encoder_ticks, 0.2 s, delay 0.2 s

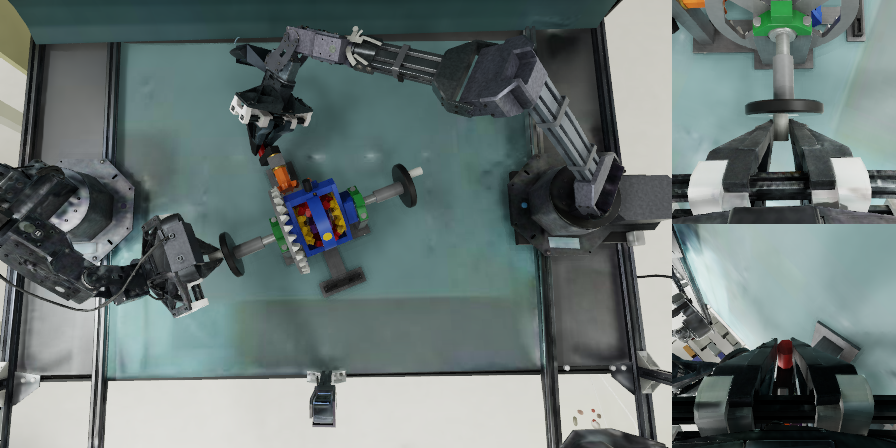R joints -26 51 -34 53 73 16, 110 119 68, -63 43 -65, 25 -68 -69, 13. L joints -41 -15 49 46 48 -92, -102 183 121, 23 -54 -81, -93 -37 -1, 12. Camera -161 -10 797, 16 -2 -99, -2 -100 2
1747,2628,1664,2649,2878,2232,13,1586,1879,2601,2567,2597,1007,12

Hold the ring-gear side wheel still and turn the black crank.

1736,2603,1723,2653,2860,2200,9,1586,1879,2601,2567,2597,1007,8
